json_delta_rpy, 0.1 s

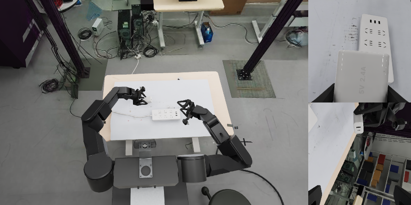R 422 -224 248, 57 74 -37, 17 33 93, 78. L 529 0 147, -6 -79 -61, -99 -5 15, 49. Camera -133 -23 1326, 48 -3 -88, -5 -100 1

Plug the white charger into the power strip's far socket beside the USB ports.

{"right": {"position": {"x": 1.7, "y": 8.9, "z": -0.5}, "rotation": {"roll": -3.1, "pitch": -6.2, "yaw": 6.1}}, "left": {"position": {"x": -10.4, "y": -0.2, "z": 13.1}, "rotation": {"roll": -3.1, "pitch": 0.4, "yaw": -1.2}, "grip": 0.06}}
